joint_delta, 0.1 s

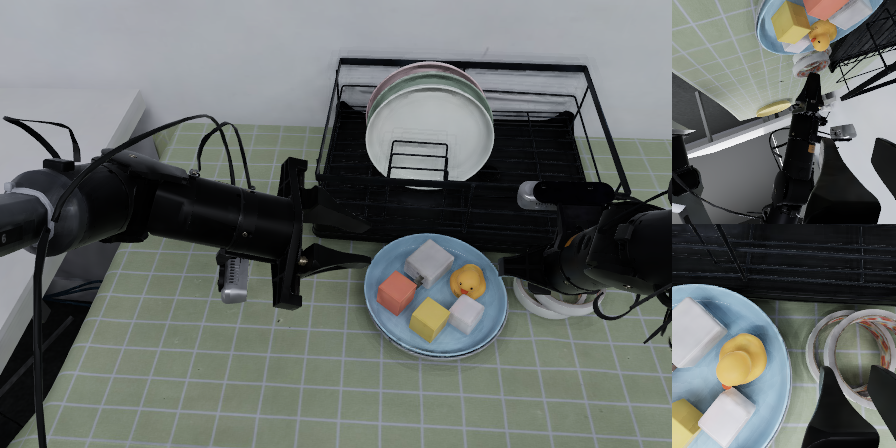R joints 21 109 -55 -50 17 69, 405 -208 77, 51 -2 -86, -6 -100 -1, 30. L joints -11 107 -66 -78 57 -42, 360 27 201, 14 -87 -48, 94 -4 34, 30. Camera 21 35 615, 66 2 -75, -1 -100 -4

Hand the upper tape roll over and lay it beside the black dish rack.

R499510493496499505501 L500500500500500500499
